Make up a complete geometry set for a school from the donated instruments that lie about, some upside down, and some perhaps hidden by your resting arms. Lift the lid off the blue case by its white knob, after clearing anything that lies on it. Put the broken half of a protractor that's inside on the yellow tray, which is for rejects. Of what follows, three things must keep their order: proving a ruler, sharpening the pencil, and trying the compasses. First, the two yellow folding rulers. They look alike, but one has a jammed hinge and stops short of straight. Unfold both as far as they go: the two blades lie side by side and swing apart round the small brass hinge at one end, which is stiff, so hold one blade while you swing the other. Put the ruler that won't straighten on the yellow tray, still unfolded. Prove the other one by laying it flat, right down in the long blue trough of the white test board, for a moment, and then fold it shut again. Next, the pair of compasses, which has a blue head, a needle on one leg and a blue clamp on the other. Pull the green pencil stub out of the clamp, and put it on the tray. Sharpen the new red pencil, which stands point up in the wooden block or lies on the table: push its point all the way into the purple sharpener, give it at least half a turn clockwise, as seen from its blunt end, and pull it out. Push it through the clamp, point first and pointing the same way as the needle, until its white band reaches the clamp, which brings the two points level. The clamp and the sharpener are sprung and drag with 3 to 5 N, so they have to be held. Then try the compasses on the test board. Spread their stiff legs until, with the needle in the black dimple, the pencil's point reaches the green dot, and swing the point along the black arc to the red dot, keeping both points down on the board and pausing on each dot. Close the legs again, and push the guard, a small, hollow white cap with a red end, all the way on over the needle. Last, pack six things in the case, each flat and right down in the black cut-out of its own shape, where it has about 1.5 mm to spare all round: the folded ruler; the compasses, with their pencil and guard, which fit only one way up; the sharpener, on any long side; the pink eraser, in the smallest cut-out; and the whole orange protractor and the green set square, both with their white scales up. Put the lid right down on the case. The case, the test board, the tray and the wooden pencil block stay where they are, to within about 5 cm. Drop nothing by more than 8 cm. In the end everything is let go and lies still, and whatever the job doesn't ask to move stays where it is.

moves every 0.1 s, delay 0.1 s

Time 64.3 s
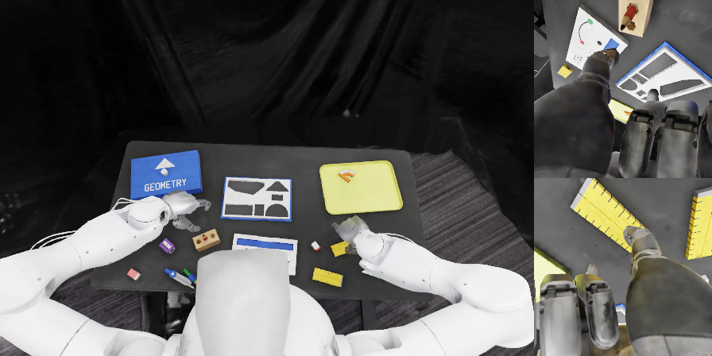C564 R568774319518598505527500404056e611665259 L444749332520598494530500596059e377658265

R496499495e501500497
hold
hold
hold
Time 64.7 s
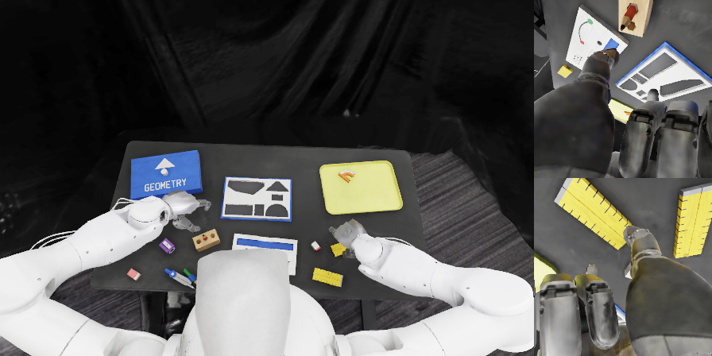C564 R566774317517598505529500404056e612665258 L444749332520598494530500596059e377658265

hold
R500504499500500500496
R501508497
R501509496
R501509497
R501508498
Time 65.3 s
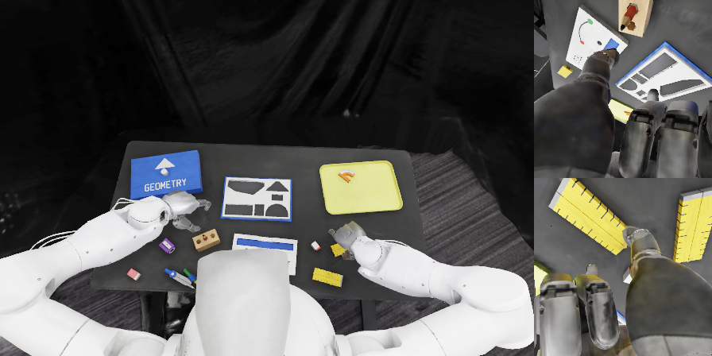C564 R566777316517598505529500404055e611666259 L444749332520598494530500596059e377658265

R501506498
R501506498
R501504498
R501503499
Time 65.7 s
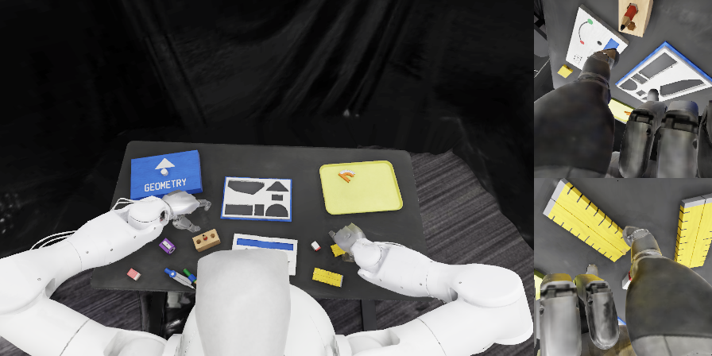C564 R567780315517598505529500404055e610667261 L444749332520598494530500596059e377658265

R500504500
R500505500
R500505499e501506498
R500504499e502506497
